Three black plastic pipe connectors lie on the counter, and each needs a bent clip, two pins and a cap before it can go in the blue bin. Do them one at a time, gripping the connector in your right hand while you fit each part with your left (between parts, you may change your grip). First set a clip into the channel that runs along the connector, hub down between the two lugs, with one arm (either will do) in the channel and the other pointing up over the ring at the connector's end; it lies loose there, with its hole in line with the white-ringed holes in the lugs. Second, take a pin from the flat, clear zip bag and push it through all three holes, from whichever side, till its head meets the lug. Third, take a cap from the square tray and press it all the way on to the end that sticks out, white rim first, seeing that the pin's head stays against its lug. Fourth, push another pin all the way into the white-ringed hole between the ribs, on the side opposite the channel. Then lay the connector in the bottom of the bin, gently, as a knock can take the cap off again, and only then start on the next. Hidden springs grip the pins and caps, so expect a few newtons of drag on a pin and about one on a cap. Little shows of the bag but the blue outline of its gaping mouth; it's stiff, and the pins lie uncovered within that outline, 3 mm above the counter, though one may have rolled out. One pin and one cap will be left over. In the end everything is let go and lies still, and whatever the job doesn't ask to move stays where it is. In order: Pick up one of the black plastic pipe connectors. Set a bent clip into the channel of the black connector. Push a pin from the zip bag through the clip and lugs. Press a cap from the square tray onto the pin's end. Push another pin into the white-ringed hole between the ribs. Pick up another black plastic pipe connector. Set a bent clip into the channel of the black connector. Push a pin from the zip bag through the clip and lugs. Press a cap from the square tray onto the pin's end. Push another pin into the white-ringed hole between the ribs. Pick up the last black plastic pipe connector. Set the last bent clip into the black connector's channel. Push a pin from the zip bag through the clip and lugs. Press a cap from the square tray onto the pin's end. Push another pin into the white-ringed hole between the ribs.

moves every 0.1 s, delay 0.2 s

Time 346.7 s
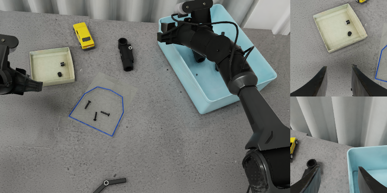C559 R530636390460547579591511539046 L443638342509580559599499486027

R455552477503512495500
R471561479498513491500
R486564486494511491500
R493563490493508490500
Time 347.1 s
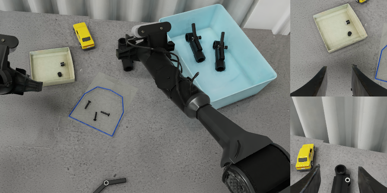C559 R509644383467536587594508532046 L443638342509580559599499486027

R496552494493504492500
R498543497494501494500
R498530498496499495500
R498521497497499496500
